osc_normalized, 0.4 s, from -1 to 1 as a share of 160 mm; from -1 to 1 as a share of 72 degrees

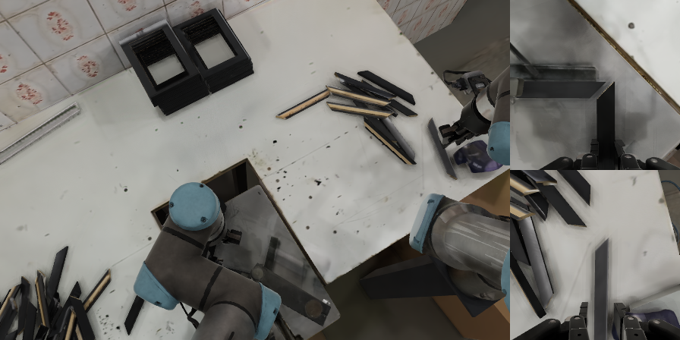R 265 -497 48, 0 4 -100, -29 -96 -4, 31. L 358 96 29, 0 0 -100, 70 71 0, 19. Camera 185 91 971, 26 -16 -95, -51 -86 0

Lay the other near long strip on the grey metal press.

[0.124, -0.036, -0.207, 0.000, 0.000, 0.000, 0.27, -0.023, -0.024, -0.024, 0.000, 0.000, 0.000, 1.00]
